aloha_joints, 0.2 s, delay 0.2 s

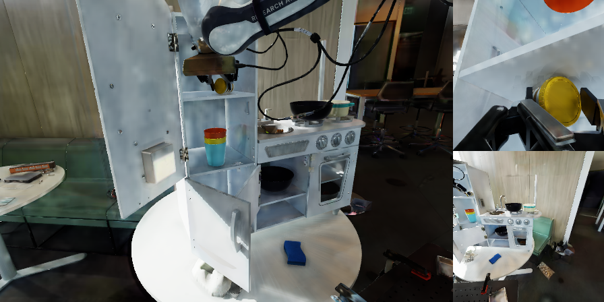R joints 24 9 6 -92 -46 113 82, 667 199 179, 53 -45 -71, 63 77 -2, 54. Camera -43 549 218, 85 -43 -31, -46 -89 -3
[0.413, 0.159, 0.105, -1.604, -0.810, 1.969, 1.425, 0.62]

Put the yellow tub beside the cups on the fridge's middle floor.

[0.412, 0.142, 0.106, -1.613, -0.802, 1.967, 1.413, 0.16]
